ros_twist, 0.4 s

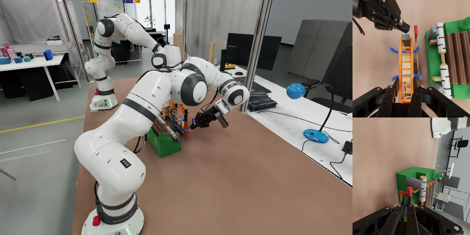R 442 -194 129, -82 15 -55, -57 -7 82, 7. L 419 -33 194, 2 -26 -96, -100 -7 0, 31. Camera 53 -936 716, 30 79 -53, 93 -36 0

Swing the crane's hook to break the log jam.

right_twist: {linear: {x: 0.000, y: 0.000, z: 0.000}, angular: {x: 0.00, y: 0.00, z: 0.00}}
right_gripper: {position: 0.007}
left_twist: {linear: {x: -0.001, y: 0.012, z: 0.052}, angular: {x: -0.43, y: -0.03, z: 0.02}}
left_gripper: {position: 0.000}
